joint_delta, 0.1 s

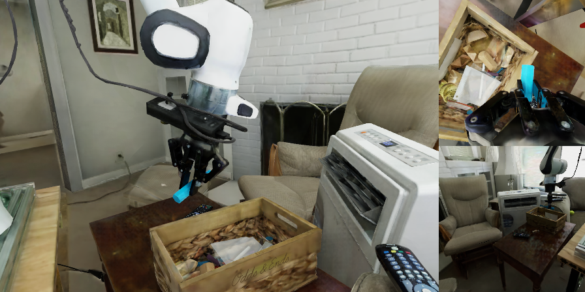R joints -25 13 10 -145 12 142 -56, 377 -67 213, -22 24 -95, -49 81 32, 23. Camera 195 -559 425, 45 86 -24, 88 -48 -6

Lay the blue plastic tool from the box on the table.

R506469499476492496521477
